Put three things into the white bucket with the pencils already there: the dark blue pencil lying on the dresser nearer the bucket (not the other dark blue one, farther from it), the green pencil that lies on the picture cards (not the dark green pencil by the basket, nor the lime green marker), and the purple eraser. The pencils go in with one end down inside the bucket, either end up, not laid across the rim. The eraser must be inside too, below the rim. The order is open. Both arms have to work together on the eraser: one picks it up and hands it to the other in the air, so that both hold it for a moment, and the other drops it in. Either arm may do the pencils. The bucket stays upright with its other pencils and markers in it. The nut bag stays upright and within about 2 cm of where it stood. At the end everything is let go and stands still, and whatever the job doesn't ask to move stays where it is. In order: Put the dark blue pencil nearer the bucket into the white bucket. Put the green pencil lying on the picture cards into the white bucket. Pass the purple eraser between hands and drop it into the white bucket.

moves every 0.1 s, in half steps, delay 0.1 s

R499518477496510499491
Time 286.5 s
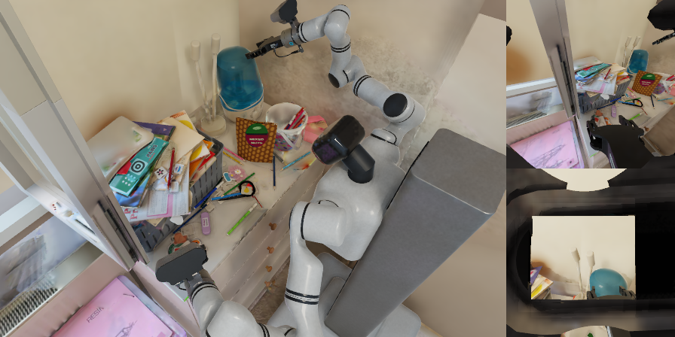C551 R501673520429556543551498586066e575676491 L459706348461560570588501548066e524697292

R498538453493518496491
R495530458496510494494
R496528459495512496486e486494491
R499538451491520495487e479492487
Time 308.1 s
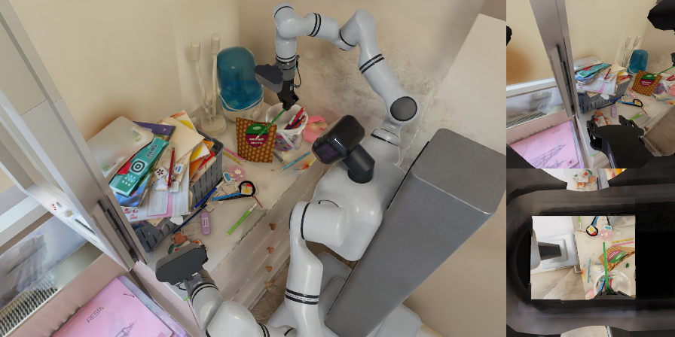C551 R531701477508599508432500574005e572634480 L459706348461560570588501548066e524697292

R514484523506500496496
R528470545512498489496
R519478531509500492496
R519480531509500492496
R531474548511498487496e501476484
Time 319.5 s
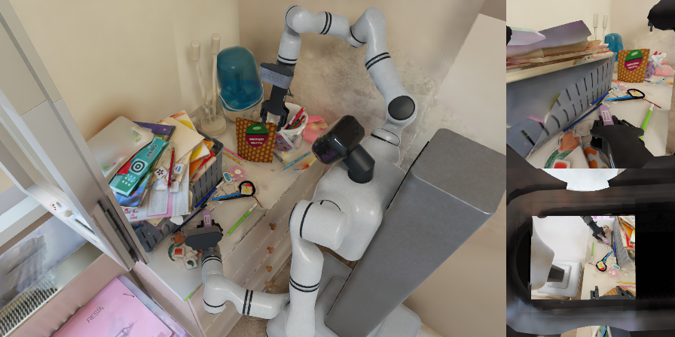C551 R516702454482594471416500554049e581636487 L465755398482546587598508516029e531721315

R487508475487494506500 L541452524502518501490
R487510475487494506500 L542452526503518499490
R486510470485492508500 L544452527501518498490
R488512473486492506500 L544452527500520500490
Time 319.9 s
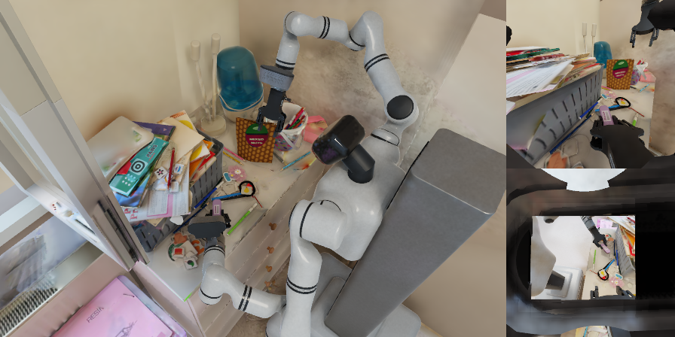C551 R513703449478590461414501550049e582641490 L474745403494546589600506504029e527719313

R485510470486494506500 L542452526503522499490
R483510467485494508500 L544450527503522497490
R485510470487494508500 L544452527501522498490
R485512470487494506500 L544452527503522499490
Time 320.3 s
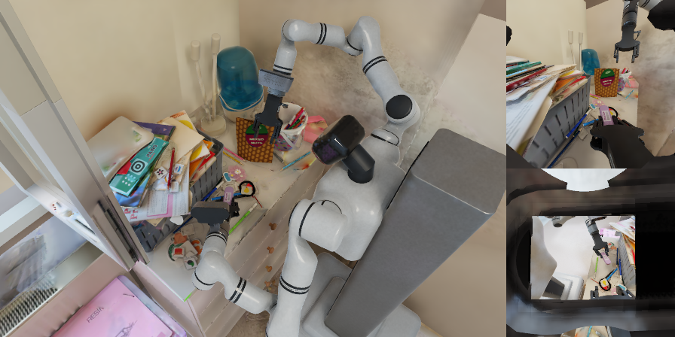C551 R510705443476584451411501546049e581646491 L483735408508544589599503490029e520717312

R485510468486492506500 L544452527503524497490
R486510470486494506500 L541456524503522499490
R491508482491498503500 L523472514502514501490
R492506485493496502500 L521478513500512500490
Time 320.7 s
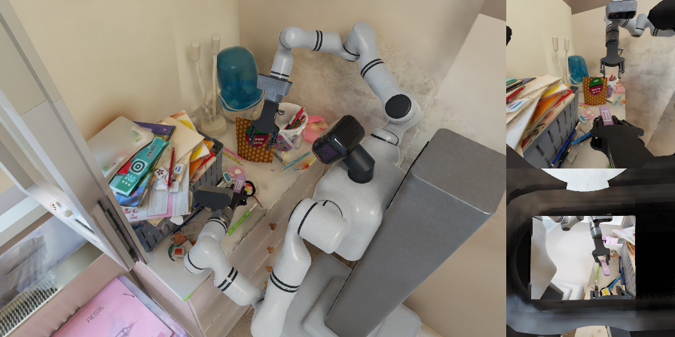C551 R507707438474578443409501542049e580651492 L491726413522542588597502475029e512714313

R491504482494496504500 L521476513501510498490
R493504483492498504500 L521476513503512499490
R495504488495496503500e493524502 L518482510500510500490
R495504490496498501500e492520499 L514484509500508500490
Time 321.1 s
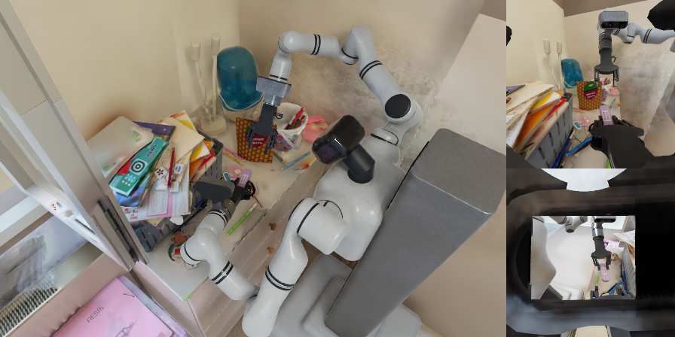C551 R506708435474575439408500540049e579654493 L495721415528541586595500469029e507713315

R496506492 L513488506502506501490
R497504495497498501500 L509492505
R497504495 L509492505500504500490
R497504495497500501500 L509490505500506500490
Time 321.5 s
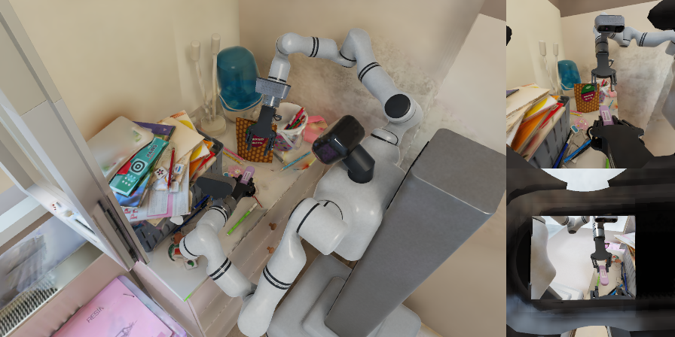C551 R505709434474573437408500538049e578656493 L497719416531541586594501465029e505712316

R496502494 L507490504
R497502495497498501500 L507492504500504500490
R499500496 L505496504
hold
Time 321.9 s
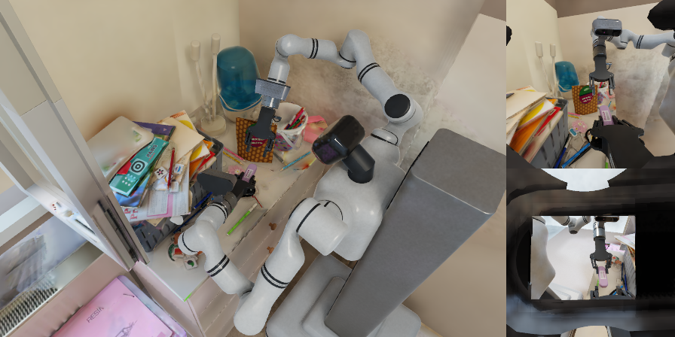C551 R504709433474572436407499538049e578657493 L498718417534541585593500463029e503712317

hold
hold
R495516484
R490528472
R490532472
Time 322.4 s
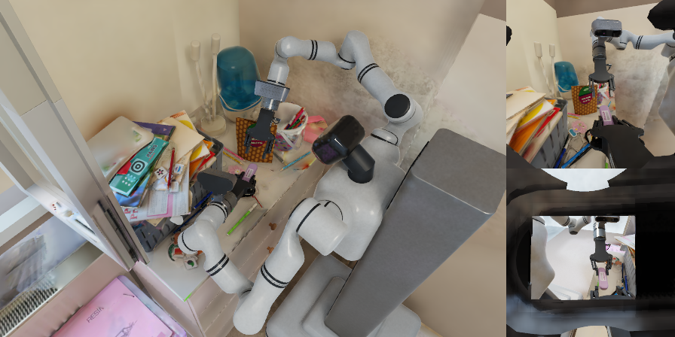C551 R504710431473572436407500538049e577658493 L498717417534541585593500462029e503712317

R495522484
R495518488500500500495
R495518488500500500495
R495518488
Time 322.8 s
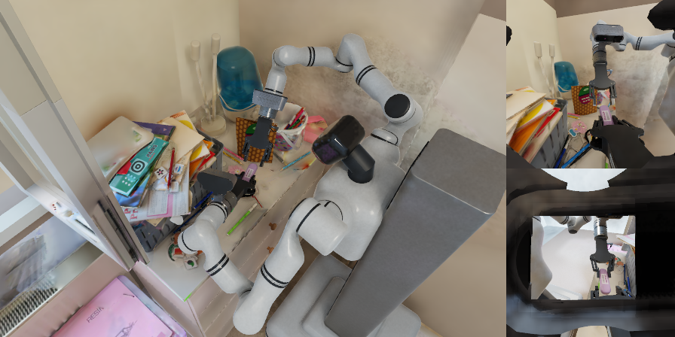C551 R502715427473572435407499538047e576661492 L499717417534541585593500462029e503712317

R495516490
R497514491
R497514491
R496514492
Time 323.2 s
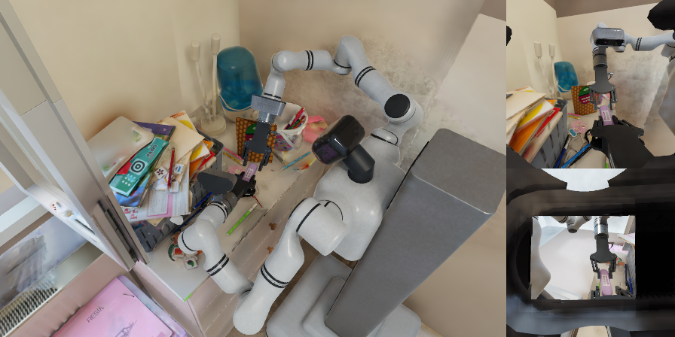C551 R501717425473572435407500538045e575662491 L499717417534541585593500462029e503712317

R498512493
R499506496501500498468
R500504500501500498468
R499502502502500501481
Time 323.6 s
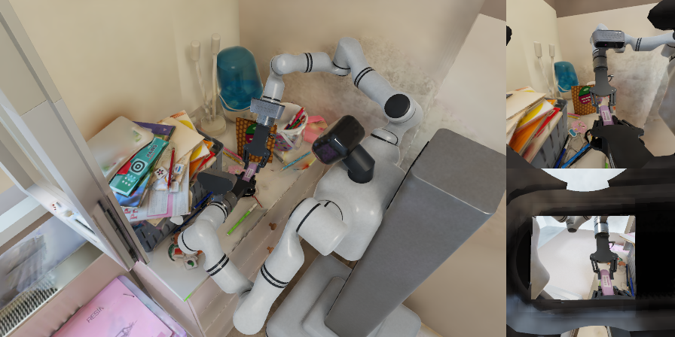C551 R501719423474572435407500538031e574663491 L498717417534541585593500462029e503712317

R499502502502500501485
R499502502500500500485
R499502502500500500485
hold
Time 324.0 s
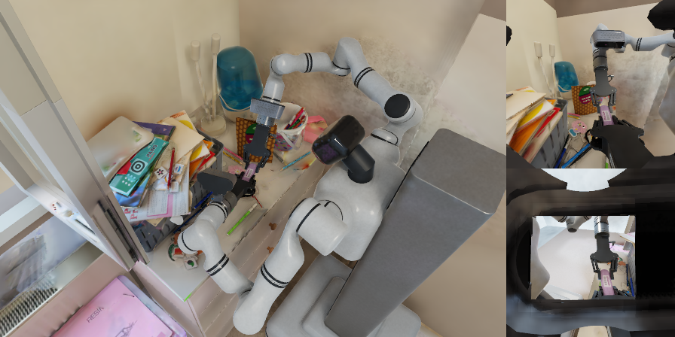C551 R501719423474572435407500538029e574663491 L498717417534541585593500462029e503712317

hold
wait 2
L501500498500500500516
L501500498501500498516
L500500500501500498512
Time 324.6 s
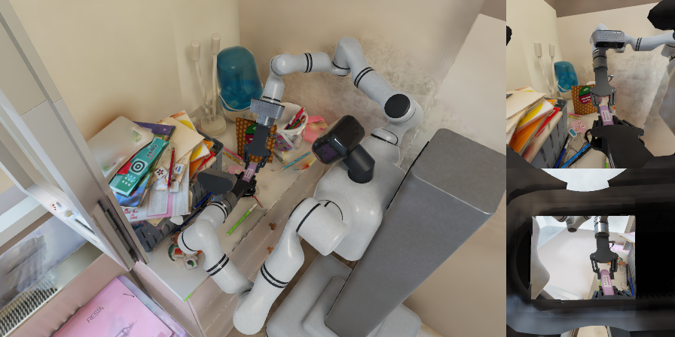C551 R501719424474572435407500538029e574663491 L499718417534541585593500462037e503712317

hold
hold
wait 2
R507478517 L489488475
R516458537 L480476452
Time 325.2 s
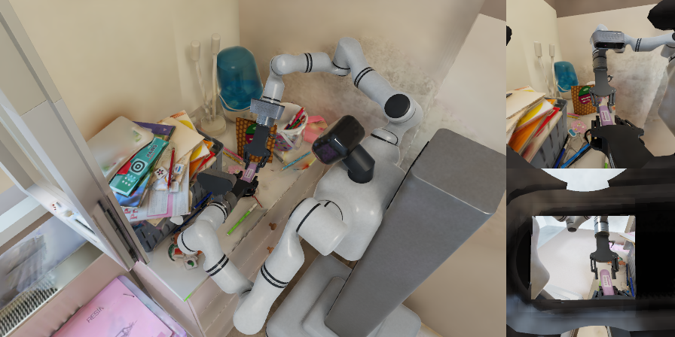C551 R502719424474572436407500537029e574662491 L498717416535540585593500462043e503711316

R519454550507506498490 L475470440
R523464554513508494490 L477468440
R521464551512506495490 L478468445
R522466555514510494490 L490484467
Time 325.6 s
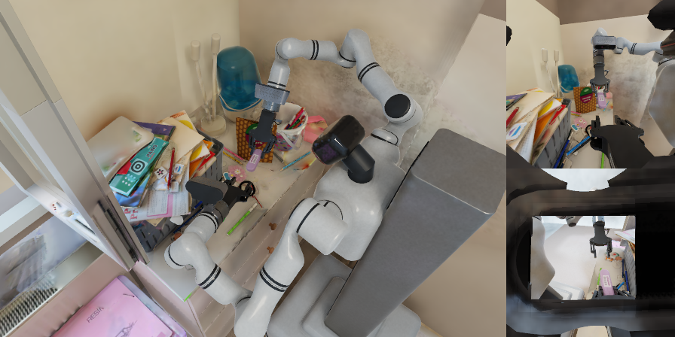C551 R506711434474576440409501541029e579655493 L493710405535540585593500462043e501706311

R527470561520514492490 L497498489
R526474557520512492490
R527476559520512490490
R528476562521514488490
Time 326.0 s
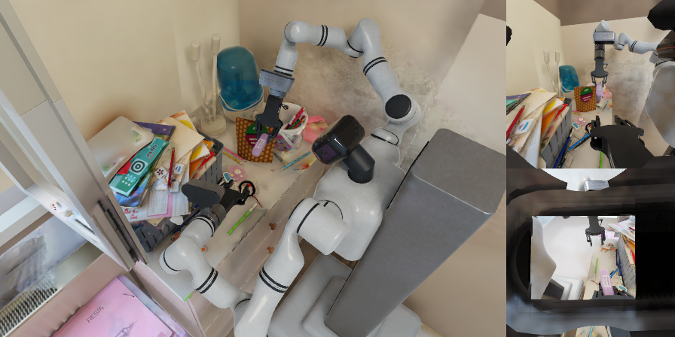C551 R511705445475584452413502549029e583647493 L492709403534540585593500463043e501704309

R526476557520512492490e508476494
R527480559518512491490e506480494
R530482562519512487490
R526482557518512489490
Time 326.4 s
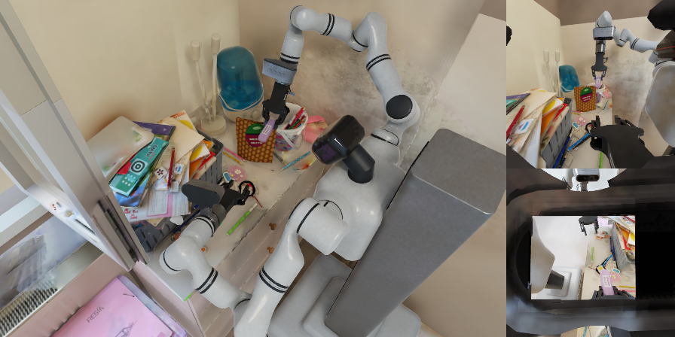C551 R517701458478592466418502557029e585641491 L492709402534540585593500462043e501704309

R525482554516512488490
R530484562519514485490
R526486555517512487490
R526488555517512487490
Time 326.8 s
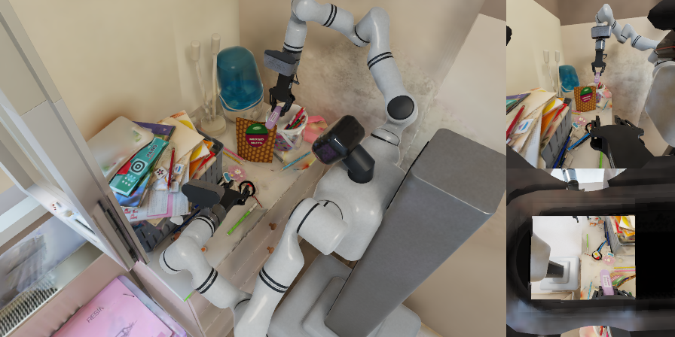C551 R523698470485597480424502565029e584636488 L492709402535540585593500462043e501704309

R531492560519514485490
R525494548514510488490
R524500550516510484490
R530510558521514480490
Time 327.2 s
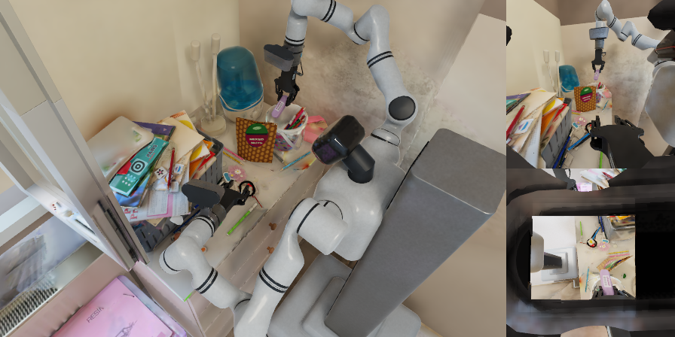C551 R529697481494600492430501571029e582633486 L492709402535540585593500462043e501704309

R520508536515508486490
R517522531513506485490
R523542541519510481490
R517534531514508483490
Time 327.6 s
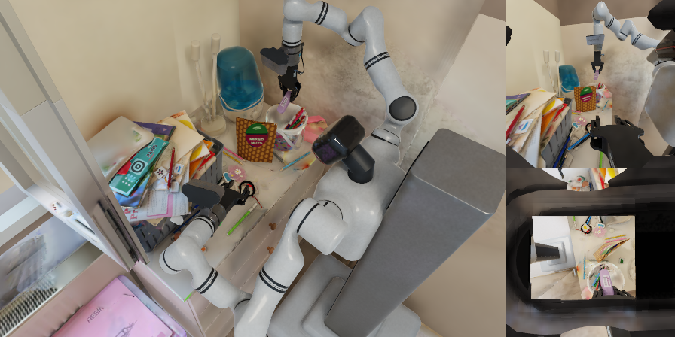C551 R534701490506600505436500576029e578633484 L492709402535540585593500462043e501704309

R509540518507502490490
R509558518509504490490
R512564516507504490490
R506566508504500495490
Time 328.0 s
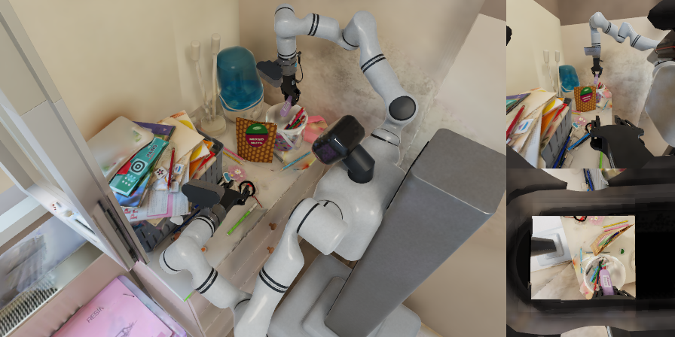C551 R536710495514598512439500579029e575637485 L492709402535540585593500462043e501704309

R503564503
R504556501
R503532503
R502526501
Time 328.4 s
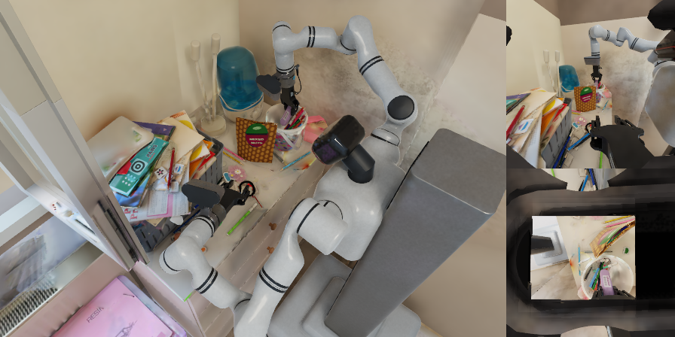C551 R536722496515598513438500579029e575642487 L492709402535540585593500462043e501704309

R500530500
R502530501
R502524501
R502520501
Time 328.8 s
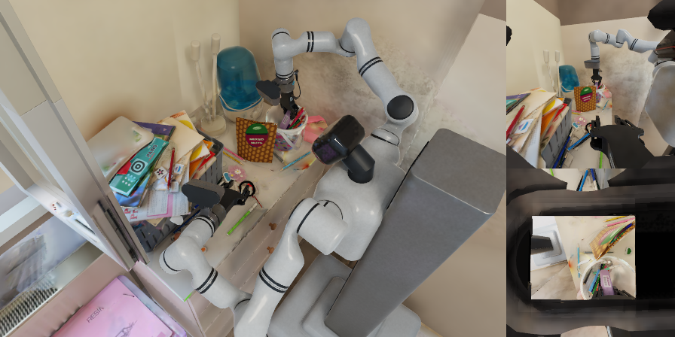C551 R536727496515598513438500579029e575644488 L492709402535540585593500462043e501704309

R502516501
R502514501
R502514501
R502514501
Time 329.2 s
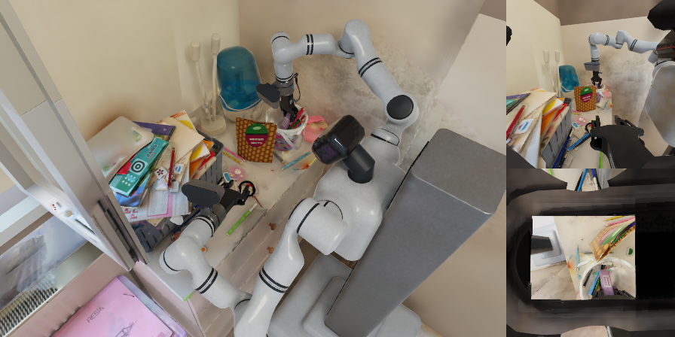C551 R536730496515598513438500579029e575646489 L492709402535540585593500462043e501704309

R501512503
R502508501
R502504501
hold
